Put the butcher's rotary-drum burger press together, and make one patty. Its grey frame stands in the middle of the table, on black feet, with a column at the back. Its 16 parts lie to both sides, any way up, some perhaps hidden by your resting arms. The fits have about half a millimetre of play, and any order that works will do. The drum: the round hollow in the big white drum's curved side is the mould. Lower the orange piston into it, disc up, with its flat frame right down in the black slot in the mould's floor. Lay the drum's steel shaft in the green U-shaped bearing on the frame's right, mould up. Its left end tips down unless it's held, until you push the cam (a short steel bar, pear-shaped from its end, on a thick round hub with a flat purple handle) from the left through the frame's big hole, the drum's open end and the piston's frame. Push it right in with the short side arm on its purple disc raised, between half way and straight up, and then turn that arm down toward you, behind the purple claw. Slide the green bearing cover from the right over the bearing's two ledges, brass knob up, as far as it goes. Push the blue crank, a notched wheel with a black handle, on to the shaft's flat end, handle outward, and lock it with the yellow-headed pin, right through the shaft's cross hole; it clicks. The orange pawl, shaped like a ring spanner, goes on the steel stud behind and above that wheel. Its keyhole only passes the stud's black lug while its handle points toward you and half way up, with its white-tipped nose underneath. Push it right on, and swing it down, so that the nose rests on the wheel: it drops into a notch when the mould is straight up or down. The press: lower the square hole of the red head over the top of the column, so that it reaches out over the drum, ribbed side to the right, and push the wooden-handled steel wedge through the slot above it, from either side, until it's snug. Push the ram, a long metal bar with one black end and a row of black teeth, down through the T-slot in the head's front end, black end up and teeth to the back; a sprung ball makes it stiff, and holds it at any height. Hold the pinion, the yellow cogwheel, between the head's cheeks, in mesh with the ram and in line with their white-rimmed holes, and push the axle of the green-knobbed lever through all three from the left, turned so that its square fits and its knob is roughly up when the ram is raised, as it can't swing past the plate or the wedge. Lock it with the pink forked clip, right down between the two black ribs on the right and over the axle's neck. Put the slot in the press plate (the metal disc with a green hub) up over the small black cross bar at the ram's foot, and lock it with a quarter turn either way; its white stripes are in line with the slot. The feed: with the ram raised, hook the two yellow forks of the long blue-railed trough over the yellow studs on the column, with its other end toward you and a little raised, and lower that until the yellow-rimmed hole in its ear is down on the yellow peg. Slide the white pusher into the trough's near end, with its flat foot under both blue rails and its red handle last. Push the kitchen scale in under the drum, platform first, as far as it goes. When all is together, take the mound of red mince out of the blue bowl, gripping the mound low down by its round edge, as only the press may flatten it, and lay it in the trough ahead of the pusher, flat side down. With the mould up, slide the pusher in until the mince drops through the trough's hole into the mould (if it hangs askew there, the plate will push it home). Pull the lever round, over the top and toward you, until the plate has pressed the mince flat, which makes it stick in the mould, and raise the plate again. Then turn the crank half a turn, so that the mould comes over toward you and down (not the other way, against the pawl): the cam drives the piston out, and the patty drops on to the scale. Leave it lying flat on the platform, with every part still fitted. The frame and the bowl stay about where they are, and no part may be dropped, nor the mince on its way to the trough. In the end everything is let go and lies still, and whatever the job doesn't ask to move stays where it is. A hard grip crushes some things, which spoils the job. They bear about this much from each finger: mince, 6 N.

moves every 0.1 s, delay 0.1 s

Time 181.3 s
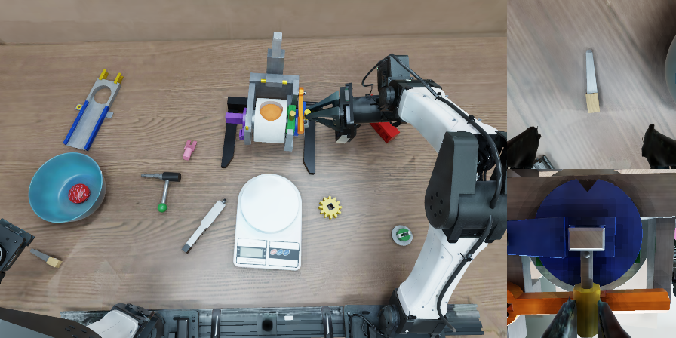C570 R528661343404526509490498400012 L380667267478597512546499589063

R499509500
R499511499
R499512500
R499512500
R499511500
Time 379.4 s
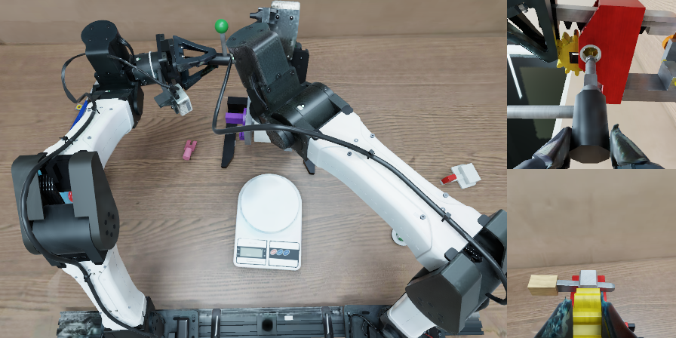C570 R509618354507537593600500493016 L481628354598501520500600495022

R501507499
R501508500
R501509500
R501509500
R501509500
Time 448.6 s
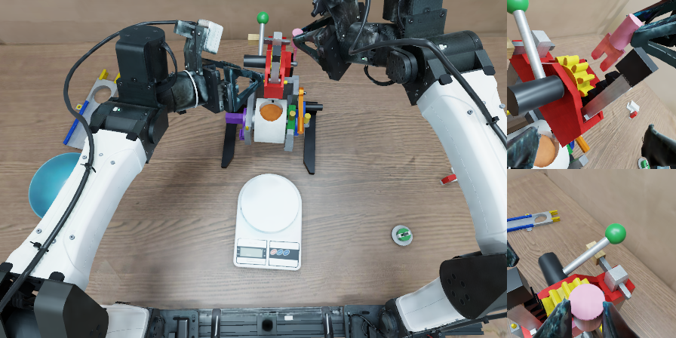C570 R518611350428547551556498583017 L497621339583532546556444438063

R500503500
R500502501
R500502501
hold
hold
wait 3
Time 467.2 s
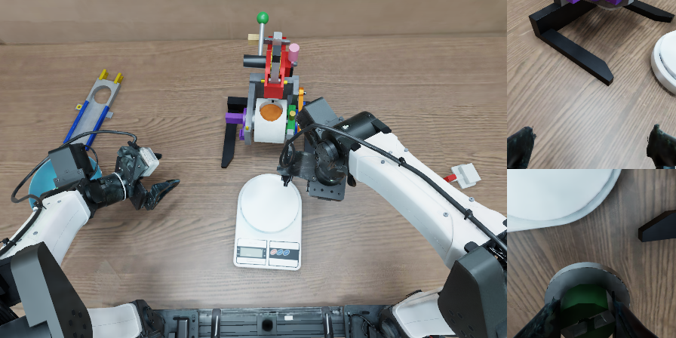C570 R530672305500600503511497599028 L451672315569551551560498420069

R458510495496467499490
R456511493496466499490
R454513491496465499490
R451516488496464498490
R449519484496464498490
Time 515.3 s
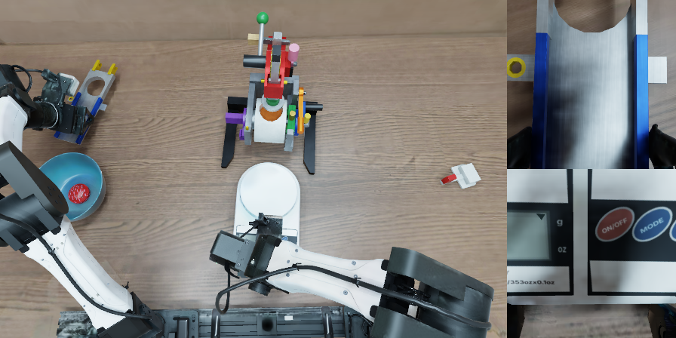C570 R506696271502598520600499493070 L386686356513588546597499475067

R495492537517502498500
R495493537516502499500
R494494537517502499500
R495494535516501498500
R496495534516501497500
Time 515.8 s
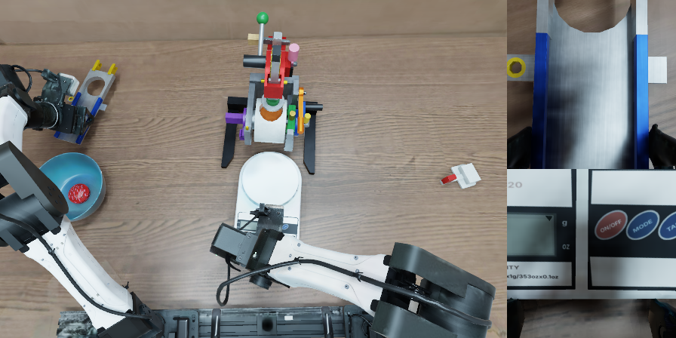C570 R505695277501596529600501492070 L386686356513588546597499475067

R497496536516501496500
R498496539517501496500
R498496543519501496500
R501496542519501495500
R503497540518501494500
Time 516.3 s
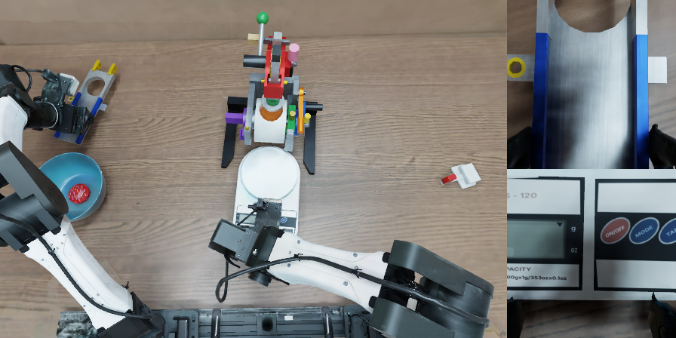C570 R504694282500593537600503493070 L386686356513588546597499475067

R505499541518502494500
R500500500500500500500
R500500500500500500500
R498500498
R499500497
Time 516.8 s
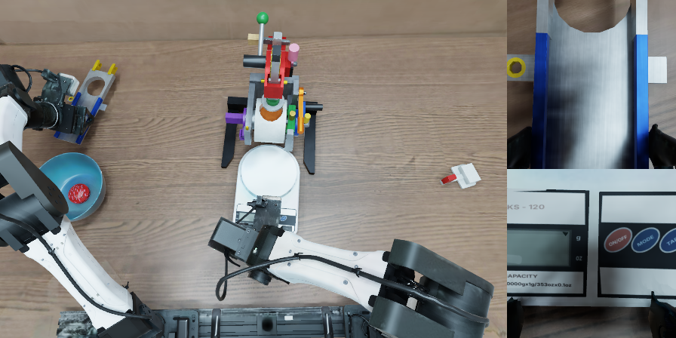C570 R504693283500592538600503493070 L386686356513588546597499475067

R499500497
R500500498
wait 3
R500501496
R499500493502501500500
R499500493
R498500496503501499500
R498500500504501499500
R499500502505501499500
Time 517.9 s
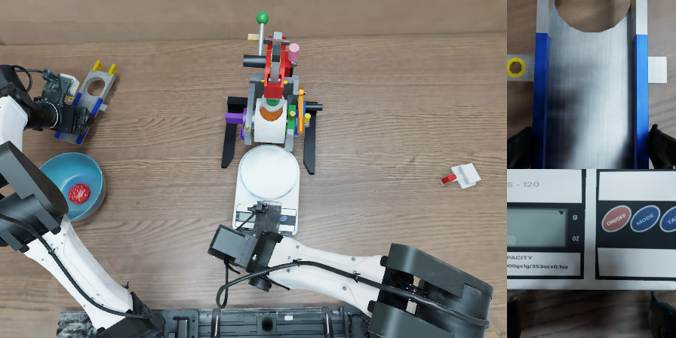C570 R503694280500592539600503492070 L386686356513588546597499475067

R500502502506501498500
R501503502506501497500
R500504502506501497500
R500505502506501497500
R501507501505501497500
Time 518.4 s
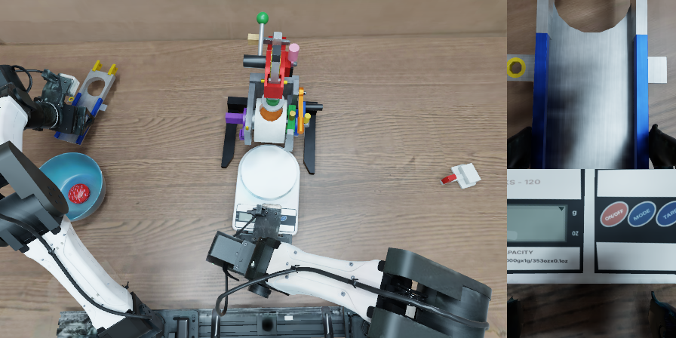C570 R504694280501590543600503492070 L386686356513588546597499475067

R501507501504501497500
R501507502503501497500
R500507503502500497500
R500507503502500497500
R500507503502500497500
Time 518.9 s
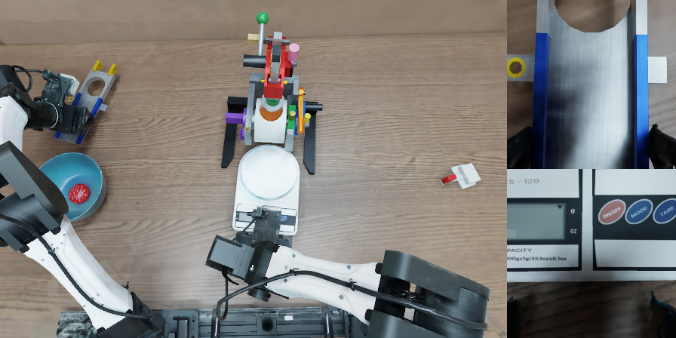C570 R504694280502590544600502491070 L386686356513588546597499475067

R500506503502500498500
R499504502
R498501501
hold
hold
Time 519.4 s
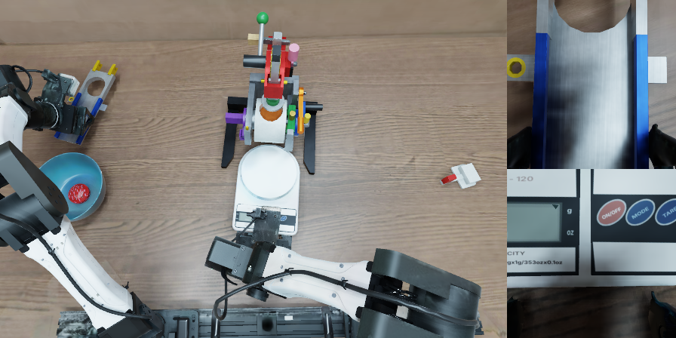C570 R504696280504589545600500491070 L386686356513588546597499475067

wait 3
R500499503
R502500505501500499500
R502499506
R503499507
R502498508501499499500
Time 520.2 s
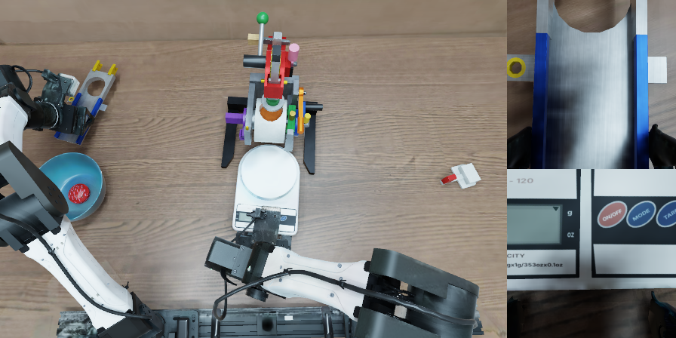C570 R504696280504589546600500491070 L386686356513588546597499475067

R502498509502499499500
R502497511503499499500
R503498512503499498500
R504498514504499498500
R505497517505499498500
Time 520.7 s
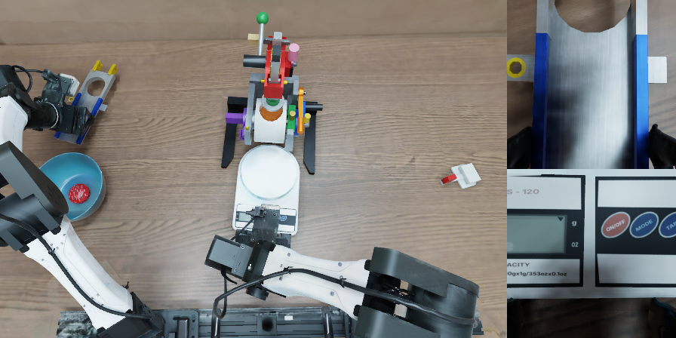C570 R503695282503588548600501492070 L386686356513588546597499475067

R506497521507500498500
R508498523508500496500
R510498523508500495500
R511499524509500495500
R512499525509500494500
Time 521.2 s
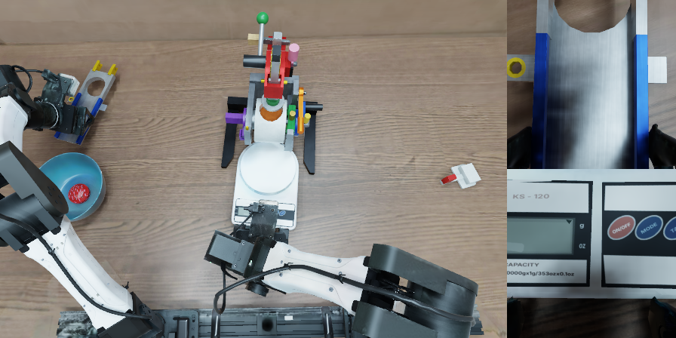C570 R502695286501585553600504492070 L386686356513588546597499475067

R513500525509500493500
R514500525509500493500
R514501525509501494500
R515501524508501493500
R516502523507501493500
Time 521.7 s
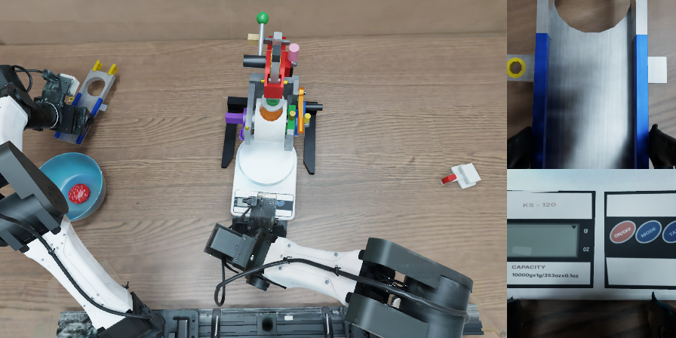C570 R501694292500580560600505494070 L386686356513588546597499475067

R516503524506501493500
R517504524505501493500
R500500500500500500500
R500500500500500500500
R502499502
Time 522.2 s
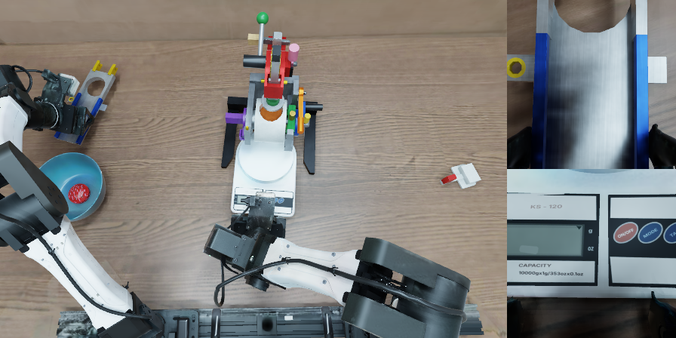C570 R500694293500578563600505495070 L386686356513588546597499475067

hold
R503500500
R504500501
R504500501
R504500501
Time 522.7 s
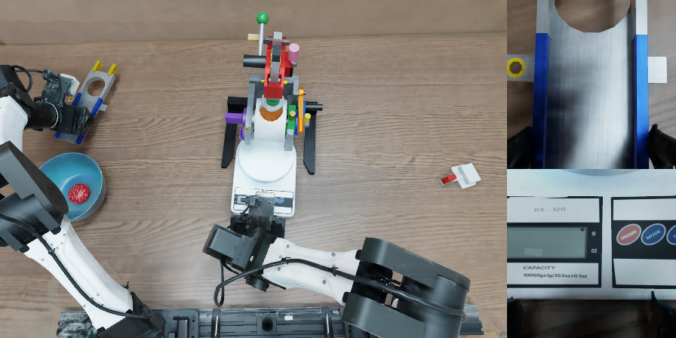C570 R500694293500578563600505494070 L386686356513588546597499475067

R504500501
R503500501
R503501501500501498500
R502501501500501497500
R500502500499501497500
R497502500498500497500
R493499504498500499500
R491497507497500501500
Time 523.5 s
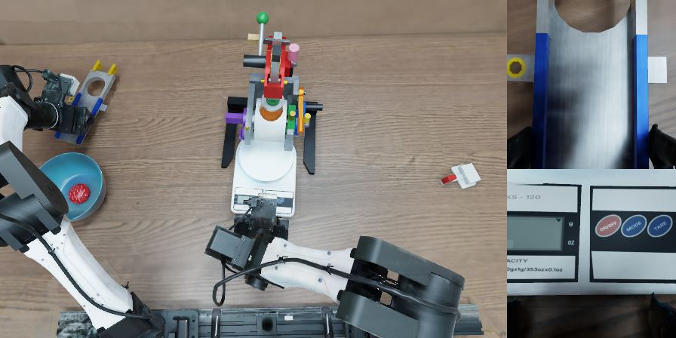C570 R503695292506579561600498493070 L386686356513588546597499475067

R491497507496500502500
R493498508494500502500
R494499509494499502500
R494499510494499502500
R495499512494499502500
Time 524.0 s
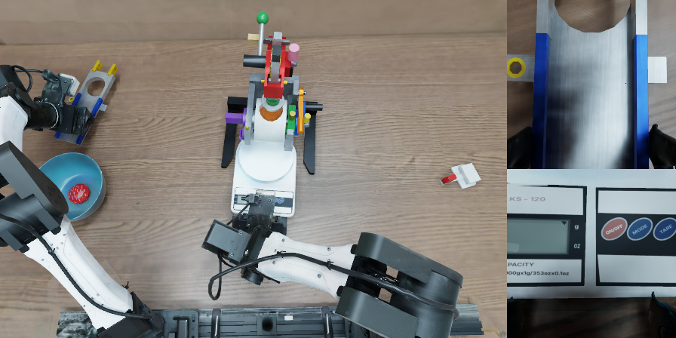C570 R502695292506583556600497494070 L386686356513588546597499475067

R495499513494500503500
R496499515494500503500
R496498515495500503500
R500500500500500500500
R500500500500500500500
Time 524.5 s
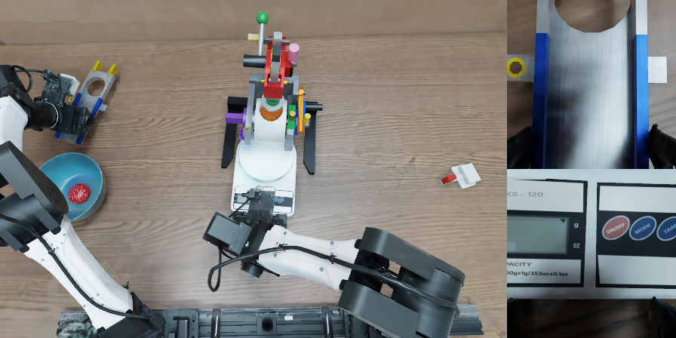C570 R502695293505586551600498494070 L386686356513588546597499475067

hold
R502500502
R501500502
R501500502
hold
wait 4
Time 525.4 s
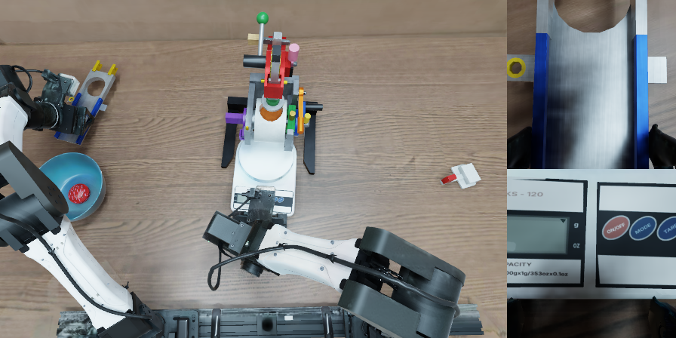C570 R502695293505585552600498494070 L386686356513588546597499475067

R501498498502500499500
R502497496503501498500
R503497497503501499500
R503498497504501499500
R502499497505501500500
R501499498505501500500
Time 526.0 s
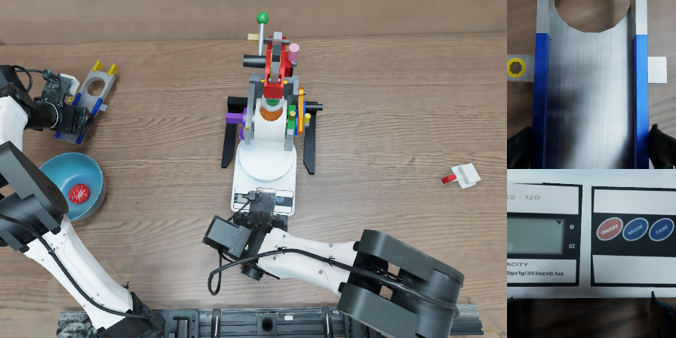C570 R503695293507582557600496493070 L386686356513588546597499475067

R501498498505501500500
R500499498506500501500
R499499497506500501500
R500499497506500500500
R499499497506500500500
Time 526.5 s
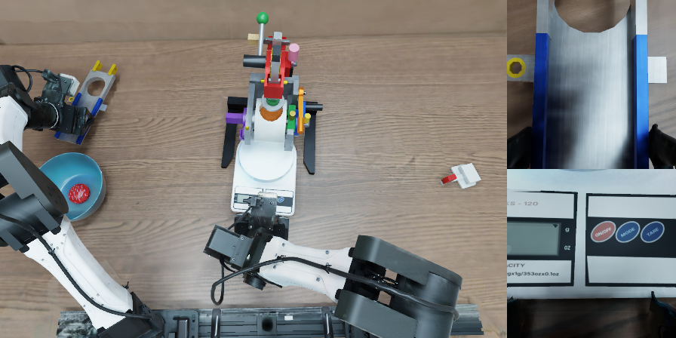C570 R504694293507575565600497492070 L386686356513588546597499475067

R499500497506500500500
R499502497505500500500
R500502497505500500500
R500502497505500500500
R500502496505499500500
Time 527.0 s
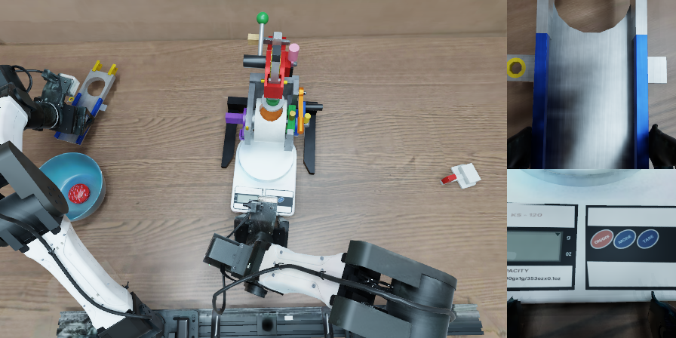C570 R504694293508569572600498491070 L386686356513588546597499475067

R499502496505499500500
R500502496505499499500
R500502496505500499500
R499502496505500500500
R499503496505500500500
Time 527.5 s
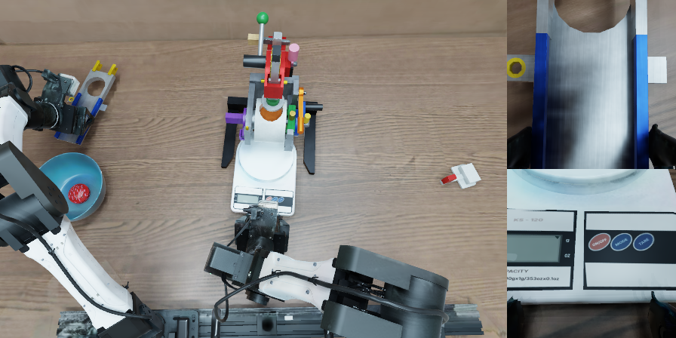C570 R504694293508562578600498491070 L386686356513588546597499475067

R498503496504499501500
R498504496
R498504496
R498504495
R498504495
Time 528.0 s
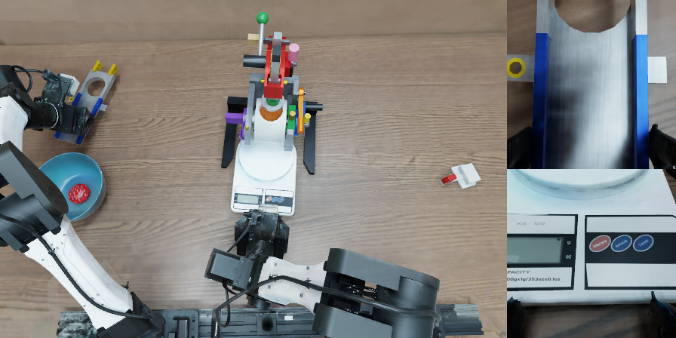C570 R504694293508557582600499491070 L386686356513588546597499475067

R498504495
R498504496
R498504496
R498503496
R498503497
R498503497
R499503498
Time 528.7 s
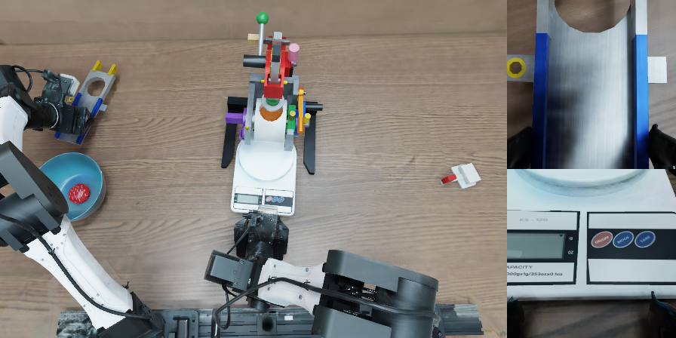C570 R503694292507558581600500492070 L386686356513588546597499475067

R499502499
hold
hold
hold
hold
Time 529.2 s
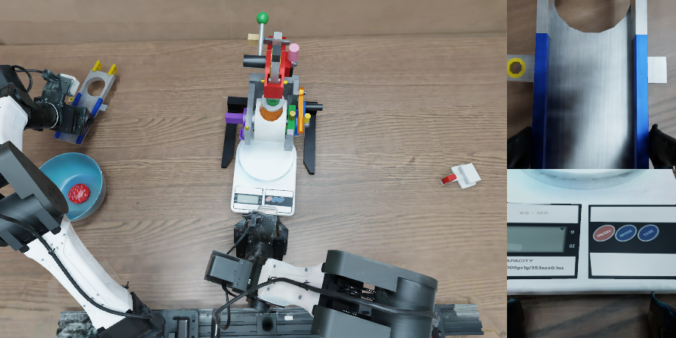C570 R503695292506559581600500492070 L386686356513588546597499475067

R501500503501500499500
R503501505
R503501506
R503500506
R504499507502500498500
R505499510502501498500
R507498511503502497500
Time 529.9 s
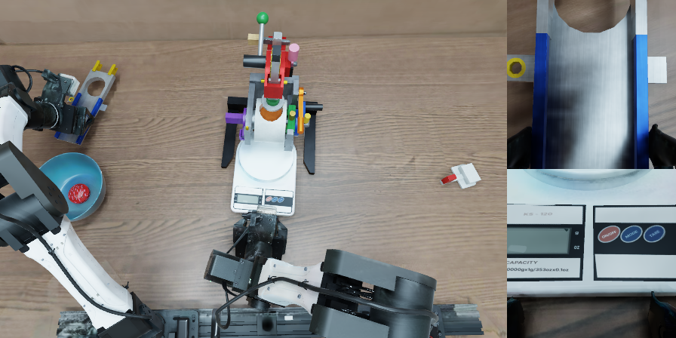C570 R503695293505558581600501493070 L386686356513588546597499475067

R508497513503502497500
R508496515504502497500
R509495518504503497500
R511496519504503497500
R511497519503502497500
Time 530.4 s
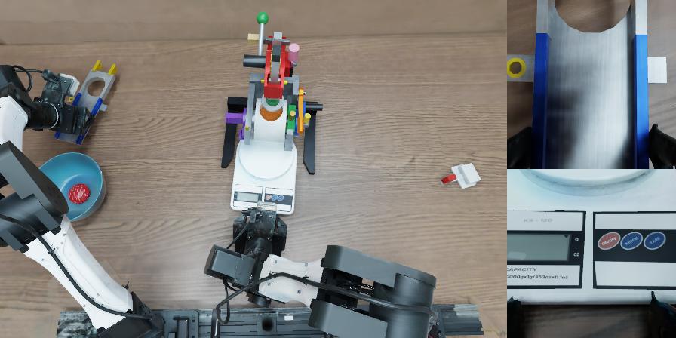C570 R502694296505557582600502492070 L386686356513588546597499475067

R511498519502502496500
R511498518501502495500
R511499518501502496500
R511500520501502497500
R511500520500502497500
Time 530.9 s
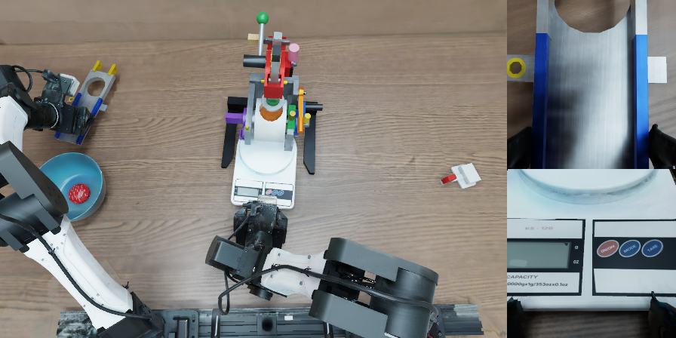C570 R503694300506555583600502492070 L386686356513588546597499475067

R512502518500502496500
R511502517499502496500
R500500500500500500500
R500500500
hold
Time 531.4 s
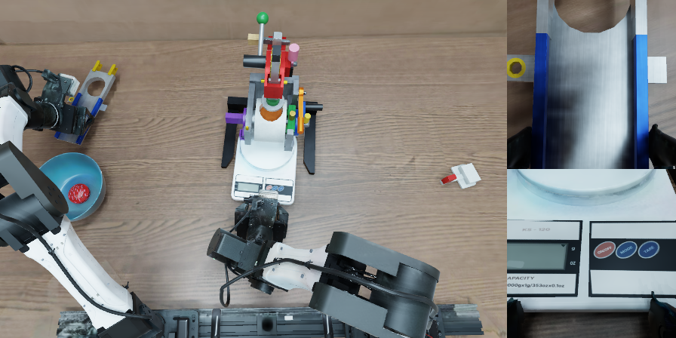C570 R504694301506555583600501492070 L386686356513588546597499475067

R502500501
hold
hold
hold
hold
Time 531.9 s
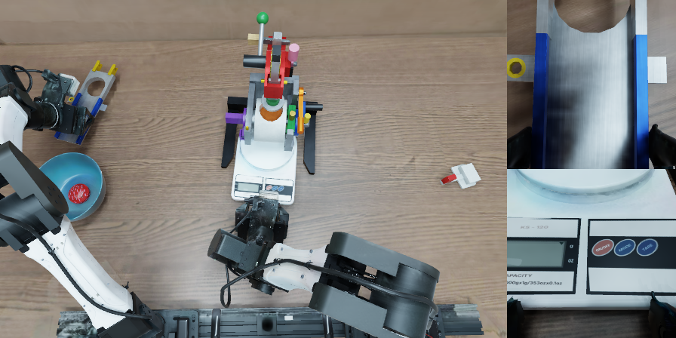C570 R504694301506555583600501492070 L386686356513588546597499475067

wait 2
R500499501500501499500
R501500503
R502500505502502499500
R502500508502502500500
R502499510503502500500
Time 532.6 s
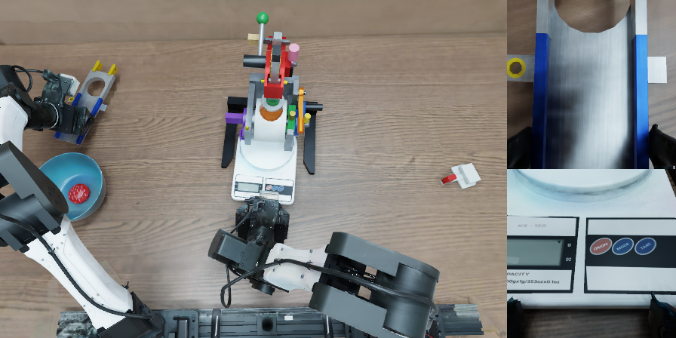C570 R504694301506555583600501492070 L386686356513588546597499475067

R504500512503503499500
R506501512502503498500
R506501513501503498500
R506502513501503498500
R506502513500503498500
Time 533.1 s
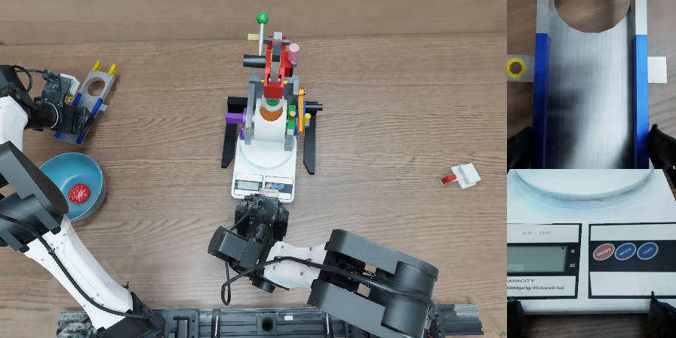C570 R503693303506553584600503491070 L386686356513588546597499475067

R506503513500502498500
R506503514500502498500
R507504514499502498500
R506505512499502498500
R506505512498502498500
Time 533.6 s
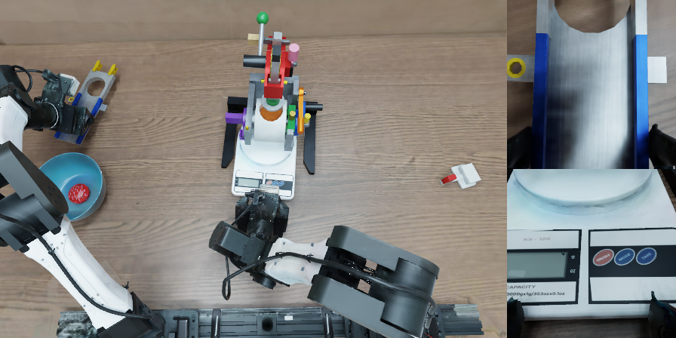C570 R504693305506552585600503491070 L386686356513588546597499475067

R506506512498502498500
R506506513498502498500
R506506514498502499500
R506506513498502499500
R505507511498502499500
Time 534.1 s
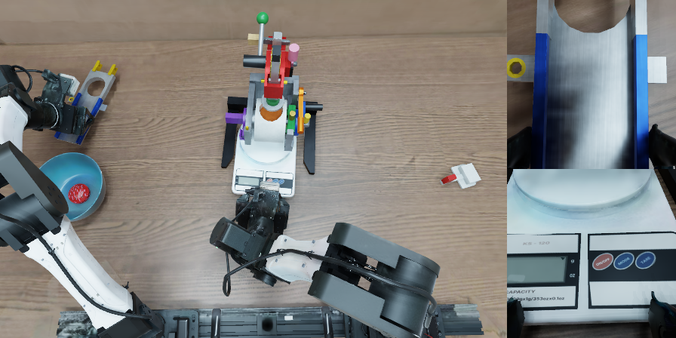C570 R504692307507551586600503491070 L386686356513588546597499475067

R505507509498502499500
R504507508498502500500
R504507508498502500500
R504507508498502500500
R504507508498502500500
R504507507498502500500
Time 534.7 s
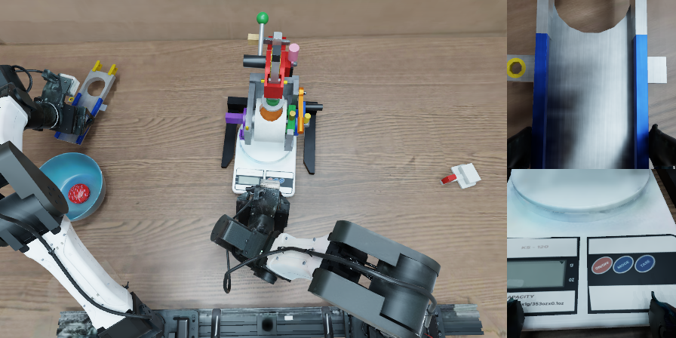C570 R504692308507551586600502491070 L386686356513588546597499475067

R504508507497502500500
R504507506498502500500
R504507506498502500500
R504507506498502500500
R504507506498502500500
R504507506497502500500
R504507506498502500500
R504507506498502500500
R504507506498502500500
R504507506497502500500
R500503499499501500500
R496499492500500501500
R496500491498500501500
R495501490497499501500
R494501490496499501500
R494502488495498501500
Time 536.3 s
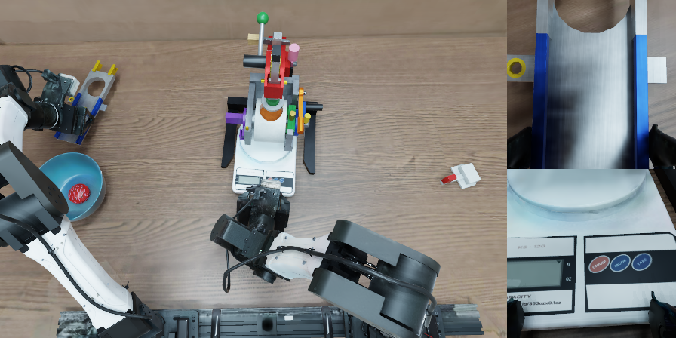C570 R505692308508552585599502489070 L386686356513588546597499475067

R493503487494497500500
R493505486493496499500
R493506486493495499500
R493508486493495498500
R494509488493495498500
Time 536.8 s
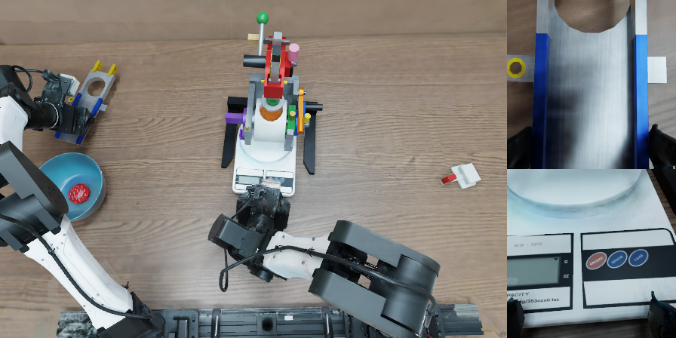C570 R505692307510553584599502487070 L386686356513588546597499475067

R494511489494495499500
R494511489494495499500
R495511489494495499500
R495511490494495499500
R495511492494495499500
R496511493494495499500
R496511494494495498500
R495511495494495498500
R494511496494495499500
R494511497494495499500
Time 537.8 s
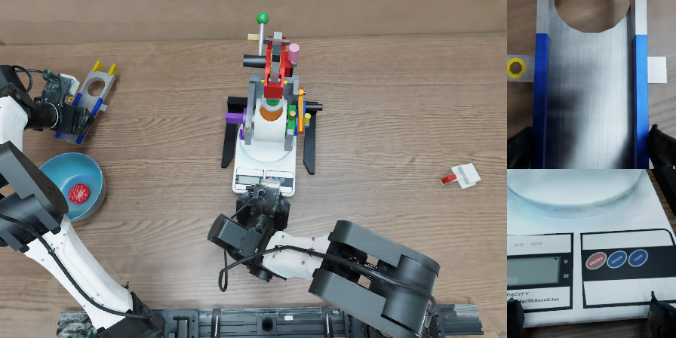C570 R505692307510553584599501487070 L386686356513588546597499475067

R495510498494495499500
R495510500494495499500
R495510501494495500500
R496510501494496499500
R498510501494497499500
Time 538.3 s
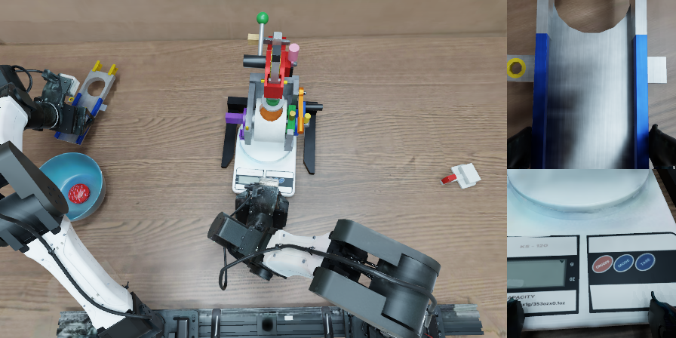C570 R504692308508554584599501489070 L386686356513588546597499475067

R499509502494497499500
R499509503494497499500
R499509504494497499500
R499509504494497499500
R499509504494498499500
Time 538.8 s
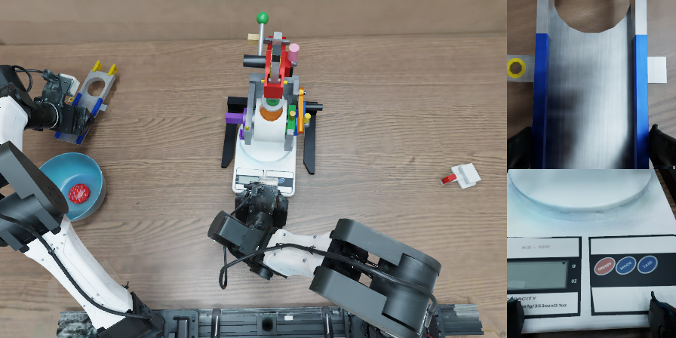C570 R504692309508554584600500490070 L386686356513588546597499475067

R499509503495498499500
R499509503495498500500
R499509503495498500500
R499509503495498500500
R500509502495498499500
R500509501495498499500
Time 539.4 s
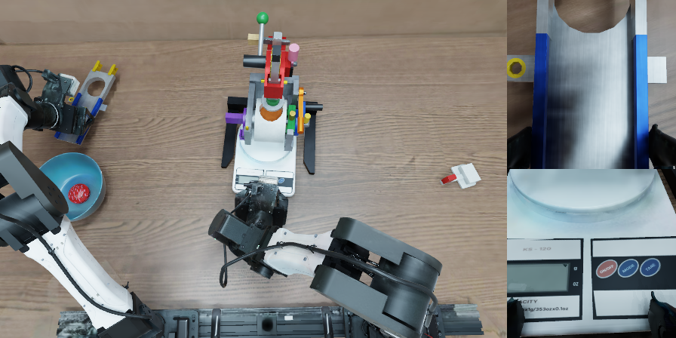C570 R504692309507555583600500491070 L386686356513588546597499475067

R500509501495498499500
R500509501495499499500
R500509502495499499500
R500509502495499499500
R499509501495498500500
R499509501495498500500
R500509501495498499500
R500509501495499499500
R498503495498499500500
R496496490500500502500
R495497487497500502500
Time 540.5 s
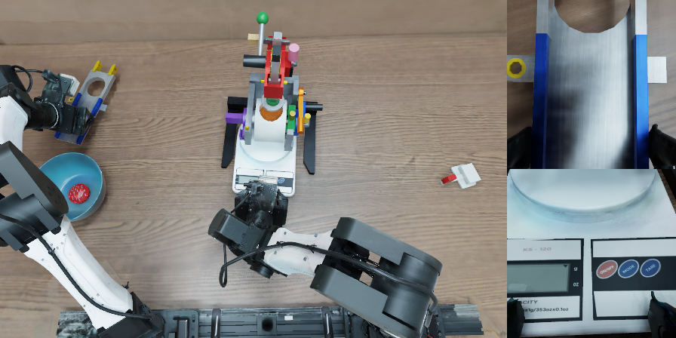C570 R504692309508555583600501490070 L386686356513588546597499475067

R492498484495498503500
R494498486492498503500
R494499487490497503500
R493499488488497503500
R492499489487497504500
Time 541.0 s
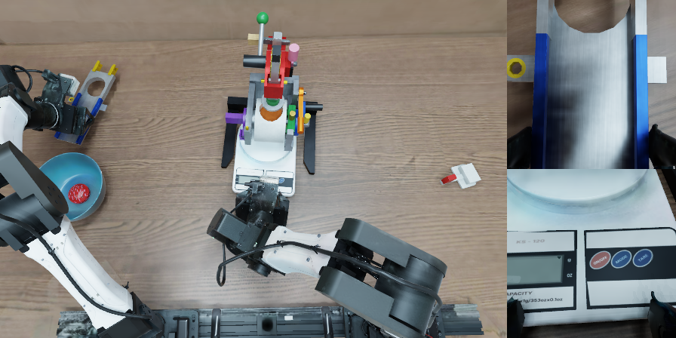C570 R504692307510561579599499489070 L386686356513588546597499475067

R490499489486496505500
R490499488485496505500
R490500488485496505500
R490500487485496505500
R488493493488497506500
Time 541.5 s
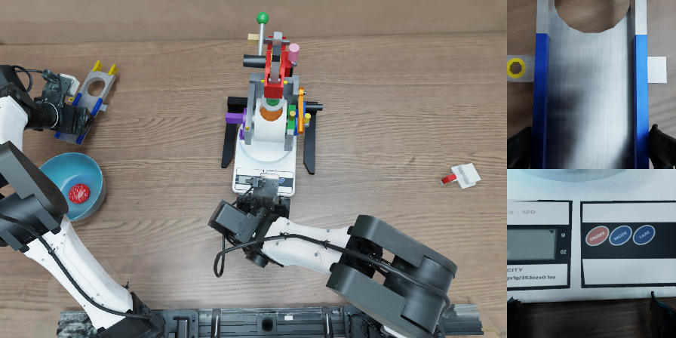C570 R505695304509576564599497490070 L386686356513588546597499475067

R488492494489497506500
R486488497491498507500
R485487497491497507500
R486487497491497506500
R486486496490497506500
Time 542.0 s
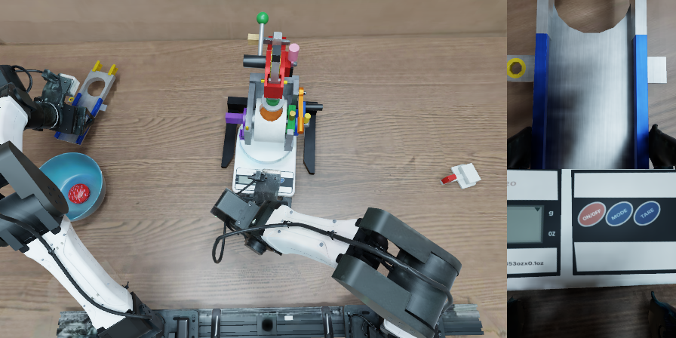C570 R506696303508586550599497490070 L386686356513588546597499475067

R486486497491497506500
R487486499493497505500
R488487501495498505500
R488488502496498504500
R489490503496498504500
